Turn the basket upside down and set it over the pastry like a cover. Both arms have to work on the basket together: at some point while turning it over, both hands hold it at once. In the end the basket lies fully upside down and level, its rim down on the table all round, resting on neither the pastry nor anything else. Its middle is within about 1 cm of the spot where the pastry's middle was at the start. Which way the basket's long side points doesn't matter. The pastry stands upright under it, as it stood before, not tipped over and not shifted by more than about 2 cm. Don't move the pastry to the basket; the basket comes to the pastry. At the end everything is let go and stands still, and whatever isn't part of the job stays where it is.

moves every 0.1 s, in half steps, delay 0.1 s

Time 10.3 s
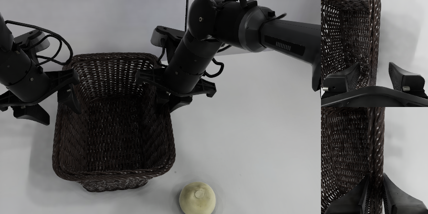C549 R498637367462593503592537511014 L455633361531594514406533488056

R498506500 L511520506498500498460
R498506500 L507514505498500498460
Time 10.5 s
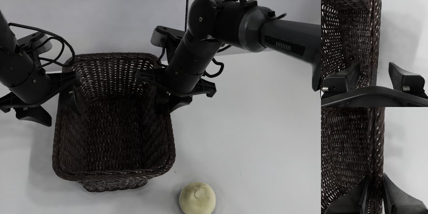C549 R498637367462593503592537511014 L455634361531594514406533488042

R498506500 L506510503500500498460
R498504500 L506508501498500498478
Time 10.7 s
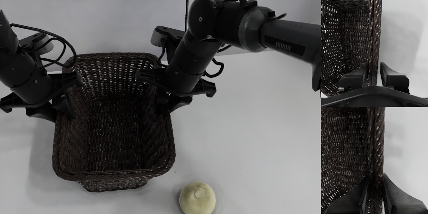C549 R498637368462593503592537511014 L456634361531594514406533489014

R498504500 L502510500498498498486
R498504500 L502510500498498498486
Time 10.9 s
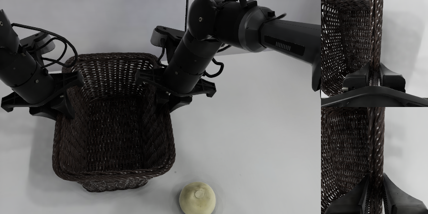C549 R498637368462593503592537511014 L456634361531594514406533489014

R498504500 L502510500498498498487
R498504500 L500510500
R498504500 L502508500
R498504500 L502508500
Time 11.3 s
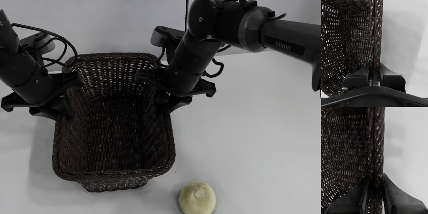C549 R498637368462593503592537511014 L456634361532594514406533490014

R498504500 L502508500
R498504500 L500506500
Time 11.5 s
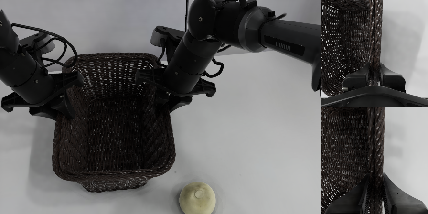C549 R498637368462593503592537512014 L456634361532594514406533490014

R498504500 L500506500
R498504500 L500506500
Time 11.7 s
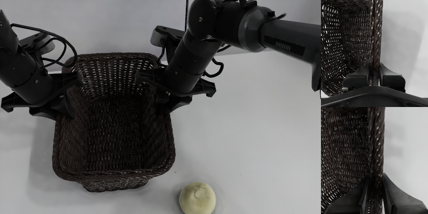C549 R498637368462593503592537512014 L456634362532594514406534490014

R498504500 L500506500
R502484498514500502490 L503484496514498502490
R505462497530500505490 L503462494528496504490
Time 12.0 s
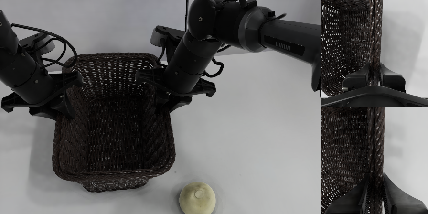C549 R498637368462592504592537512014 L456634361532594515406534490014

R509450497542498505490 L509450493540496506490
R512440500546498505490 L512442498546496505490
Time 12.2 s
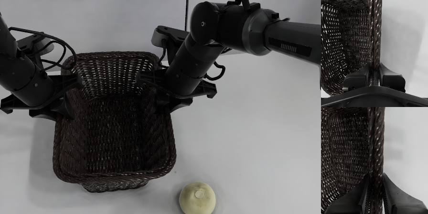C549 R498636367461591512592537515014 L457632360531593522406533492014

R517436507550498506490 L515440506550498506490
R518434513551498508490 L516436513554498506490
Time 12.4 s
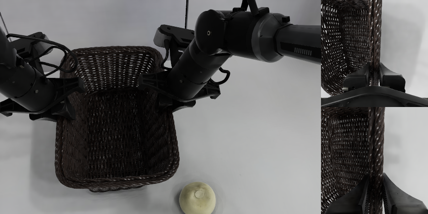C549 R500633366460589522591536519014 L458630359529590532406533495014

R517434519553498508490 L518436517555498509490
R517434521555496509490 L517438519557498509490
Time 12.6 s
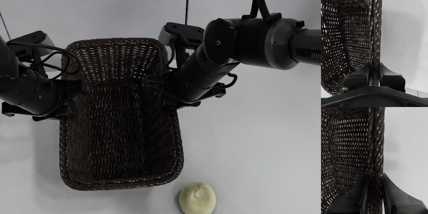C549 R502630367459585532591535524014 L460627359528586543405532498014

R517438523555496509490 L517442521557500509490
R517442521555496509490 L517444521557500509490
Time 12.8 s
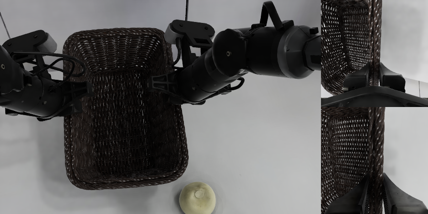C549 R503628369457580543590533529014 L462625360526580554405531501014

R515446521555496509490 L515450521557502511490
R513450518555496509490 L515454521555502511490
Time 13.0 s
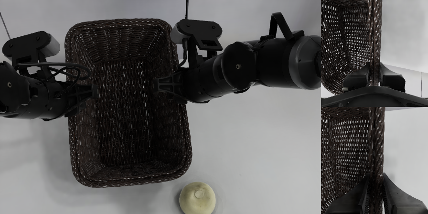C549 R505625371456573553589531533014 L464623361524572565404529504014

R510456516555496509490 L511460518555502511490
R508462513553494508490 L510466516555502513490
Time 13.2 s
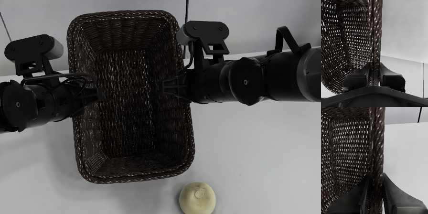C549 R506623373455564562589528536014 L465621363523563574404526507014

R505470509553494508490 L506474511555502513490
R503478507554494506490 L504482511553504512490
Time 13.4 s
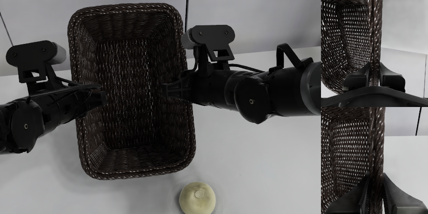C549 R507622374452553570588525541014 L466620364521553582403523510014

R499486504552496506490 L503490509553504512490
R498494500550496504490 L501498504548506514490
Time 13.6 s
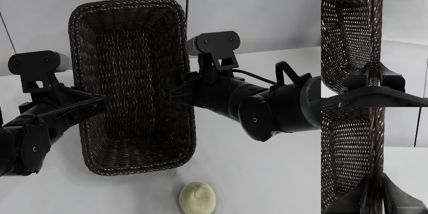C549 R507621376451541577587521544014 L466619365520541589403520513014

R497496495534496501490 L500500498535504511490
R497502491526496500490 L503506496525504510490
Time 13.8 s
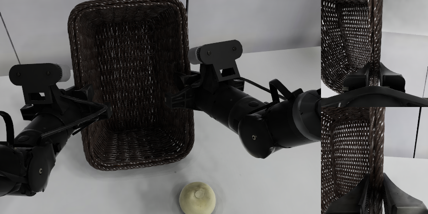C549 R507620376450531581587518547014 L466619366519530593402516515014

R498508490523498497490 L503510494521504509490
R498514488524498500490 L503514494522506512490
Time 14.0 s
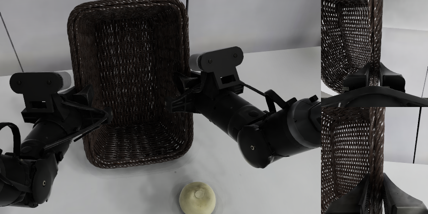C549 R507620377450525583587515548014 L466619366519524595402514516014

R498514488521498497490 L503516492521506511490
R500512488513498496490 L503514492511504510490
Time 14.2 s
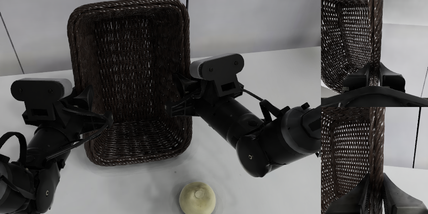C549 R507620377450518585586513549014 L466619366519517597402512517014

R498512488503496494490 L503512492503504507490
R500512488499496494490 L505512495497504508490
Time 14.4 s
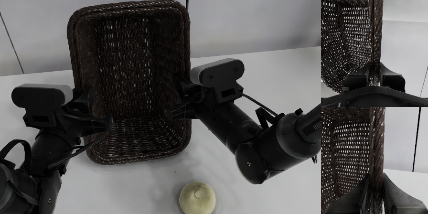C549 R507620376450515585586512549014 L466620366519514597402511517014

R500512490497498493490 L503512494497504508490
R500512490497498493490 L505512495497504508490
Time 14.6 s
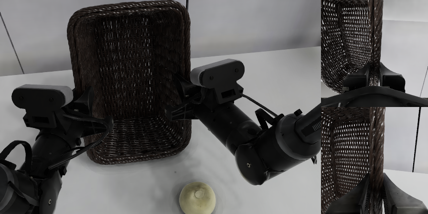C549 R507620376450515585586512549014 L466620366519514597402511517014

R500510490497498493490 L503512494495504507490
R497510491497498495490 L503510494495504505490
R497508491497498495490 L503510494495504505490
R499508492497498495490 L503510494495504505490
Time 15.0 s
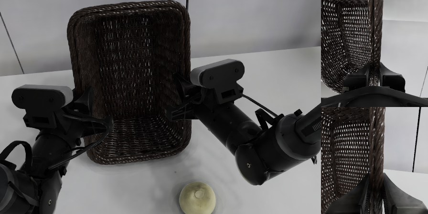C549 R507620376450515585586512549014 L466620366519514597402511518014

R497506493 L503510496497502506490
R497504495 L501510496497502506490
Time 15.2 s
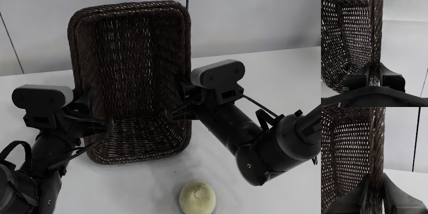C549 R507620376450515585587512549014 L466620366520514597402511518014

R497504495 L501508496
R496504497 L501508496
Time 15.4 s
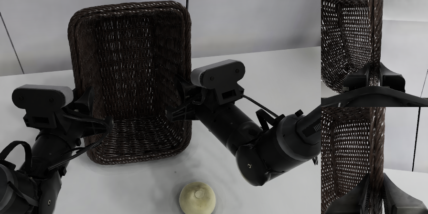C549 R507620376450516585587512549014 L466620365520514597402511518014

R498504498 L500506498
R498504498 L500506498
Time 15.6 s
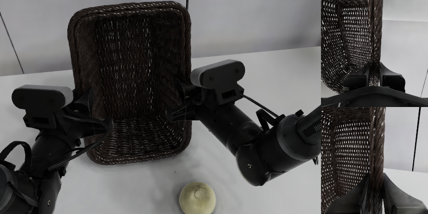C549 R507620376450516585586511549014 L466620365520514597402511518014

R498504498 L500504498
L500504498
L500504498
R498502500500498498529
R500502498500498498529
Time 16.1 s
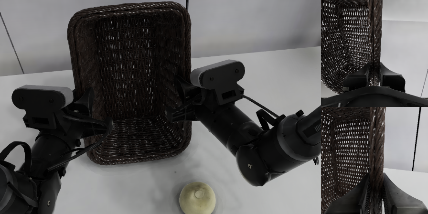C549 R507622375449518584586509550020 L466620365520514597402509519014

R500494500501500504522
R503458517509508520505 L498504500
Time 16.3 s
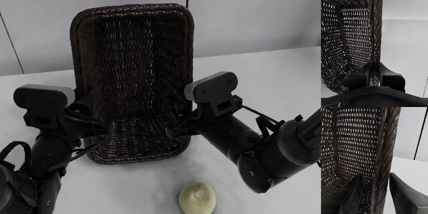C549 R507629371448527581585504553041 L467619365521514597402508520014

R520446499502508514500 L498504502
R534444477491506509500 L498504502
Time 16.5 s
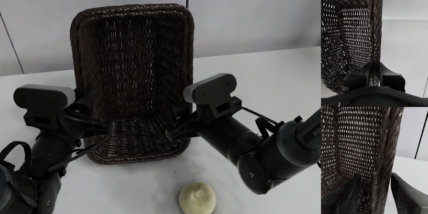C549 R507628370448528581584504553042 L466620365521514597402508520014

R551446459483504507500 L498504500
R558448454483500507500 L498504500
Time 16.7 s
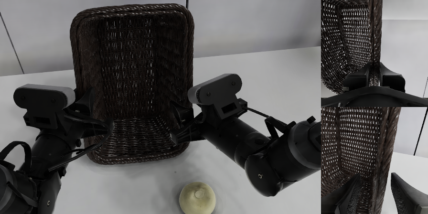C549 R510627365448535578584505554042 L466620365521514597402508520014

R547454471488500512500 L498504500
R547458495488492514500 L498504500
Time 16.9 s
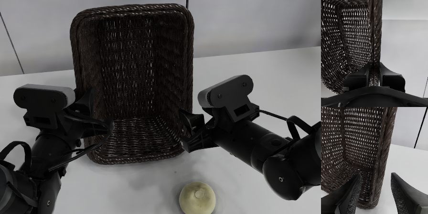C549 R514626360446541574582506557042 L466620365520514597402508520014

R549462512485484518500 L498504500
R547466534482476522500 L498504500
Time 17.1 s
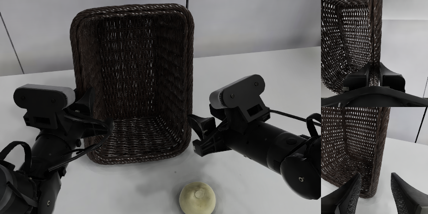C549 R518626359443545568579509560042 L466620365520514597402508520014

R537470550482470524500
R521468570484468526500
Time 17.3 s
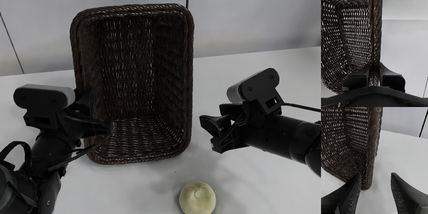C549 R522627360436548560573515567042 L466620365520514597402508520014

R512472579484466526500
R501472581484464528481
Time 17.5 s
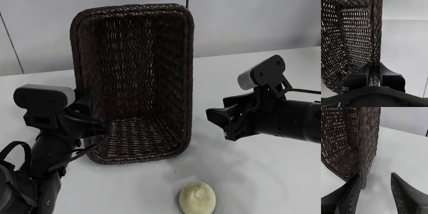C549 R523628366429550550566521573042 L466620365520514597402508520014

R493472582483464530481
R482470576483464534472
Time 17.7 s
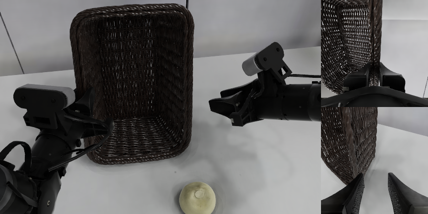C549 R523630372422549540557526578025 L466620365520514597402508520014

R473470571481464533481
R455466554481468533488
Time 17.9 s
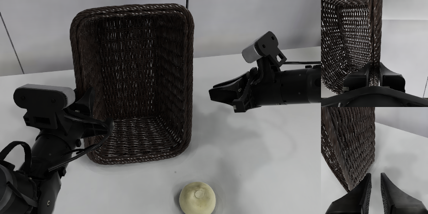C549 R520631377416546529546533582002 L466620365520514597402508520014

R447462538483474532500
R447458528485480530500
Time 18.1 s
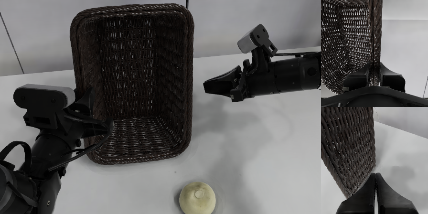C549 R517632381412543520538539584000 L466620365520514597402508520014

R459456518490486525500
R464454509492494523500
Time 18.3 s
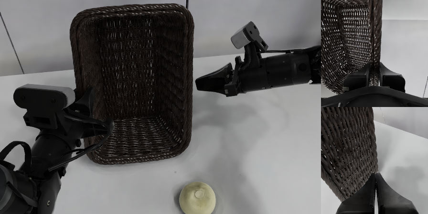C549 R513632382409539515532542585000 L466620365520514597402508520014

R469454505495498519500
R471454506497500520500
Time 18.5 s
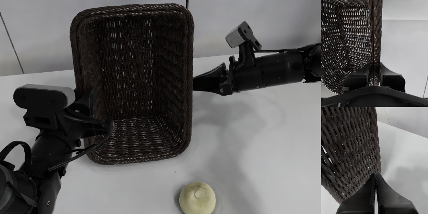C549 R511632381409538513531543585000 L466620365520514597402508520014

R474452508497502520500
R476452508499504520500
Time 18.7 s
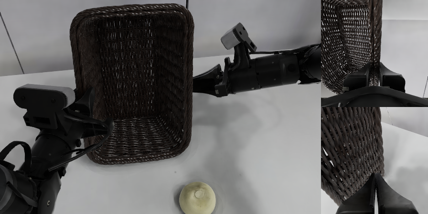C549 R508632381408537513530544585000 L466620365520514597402508520014

R480452509499504518500
R480456509499504518500
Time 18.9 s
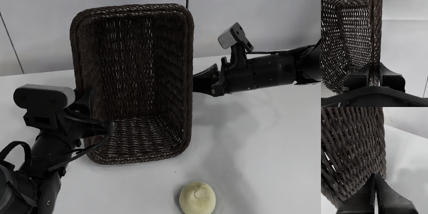C549 R507631381407535513529544585000 L466620365520514597402508520014

R481460507497504518500
R487462508496504515500
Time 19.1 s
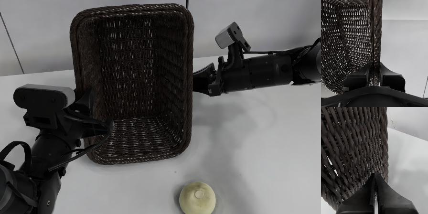C549 R505631381407534514528543586000 L466620365520514597402508519014

R493462509496504514500
R498464510496504514500
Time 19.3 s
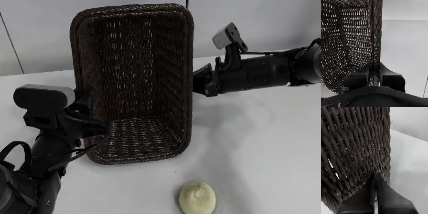C549 R504631380407534513528543586000 L466620365520514597402508519014

R500464510496504514500
R500462510496504514500
